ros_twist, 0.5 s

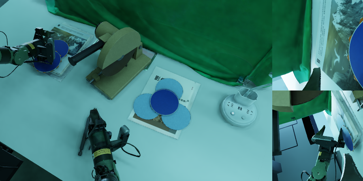R 273 -12 144, 67 72 -18, -31 4 -95, 26. L 481 374 83, 83 13 -55, -53 -12 -84, 76. Camera 106 -265 829, 41 23 -88, 50 -87 1

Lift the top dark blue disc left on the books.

right_twist: {linear: {x: 0.000, y: 0.000, z: 0.000}, angular: {x: 0.00, y: 0.00, z: 0.00}}
right_gripper: {position: 0.026}
left_twist: {linear: {x: -0.217, y: -0.045, z: 0.016}, angular: {x: 0.05, y: 0.02, z: -0.03}}
left_gripper: {position: 0.070}
